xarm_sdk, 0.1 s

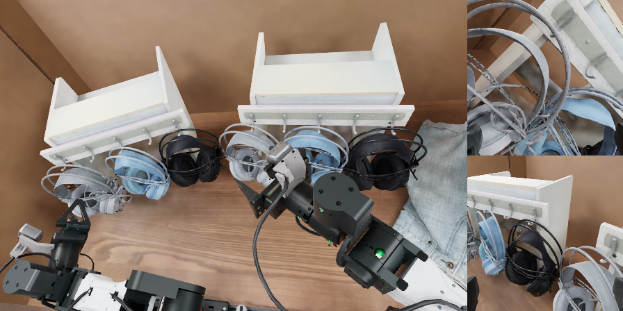R 252 43 410, 65 75 -11, 76 -65 0, 94. L 183 512 296, 97 25 -4, 20 -64 74, 93. Camera -9 -15 859, 53 20 -82, 11 -98 -17
right.set_servo_cartesian([252.3, 43.4, 410.3, 178.5, -83.7, 50.6])
right.set_gripper_position(843)
left.set_servo_cartesian([182.5, 511.7, 295.5, 92.8, -42.3, 102.8])
left.set_gripper_position(842)

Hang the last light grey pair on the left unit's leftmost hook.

finish()
